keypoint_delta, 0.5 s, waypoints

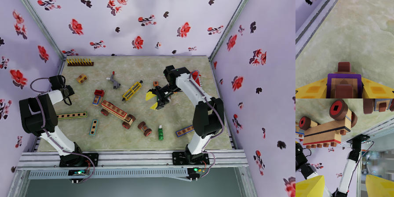R 28 725 373, -76 57 -31, 43 8 -90, 48. L -514 877 532, -33 76 56, 87 1 50, 31. Camera 912, 2 88 48, 100 -2 0

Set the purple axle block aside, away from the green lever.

R500499500499500501498500501 L487500487487489503539490538
